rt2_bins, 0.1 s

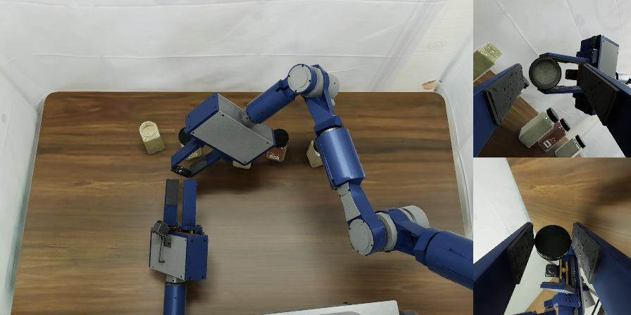R 410 104 155, -22 73 -65, -27 -68 -68, 40. L 367 117 151, 95 -15 28, -31 -55 78, 61. Camera 64 37 1205, 32 -3 -95, -10 -99 0

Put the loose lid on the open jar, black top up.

0 129 129 128 126 122 130 255 125 130 129 128 128 128 73
